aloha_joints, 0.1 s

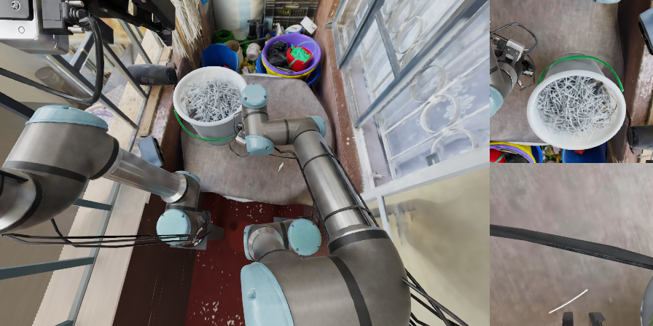R joints 100 -101 123 -117 -89 37, 381 -26 187, 10 4 -99, 45 89 8, 15. L joints 1 -106 32 -15 -62 -90, 258 142 714, 47 2 -88, -1 100 2, 88. Camera -21 -46 907, 38 5 -93, 7 -100 -3
[0.010, -1.849, 0.564, -0.270, -1.084, -1.566, 1.00, 1.741, -1.766, 2.139, -2.047, -1.554, 0.642, 0.17]

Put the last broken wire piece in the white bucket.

[0.010, -1.849, 0.564, -0.270, -1.084, -1.566, 1.00, 1.708, -1.609, 2.174, -2.195, -1.559, 1.040, 0.16]
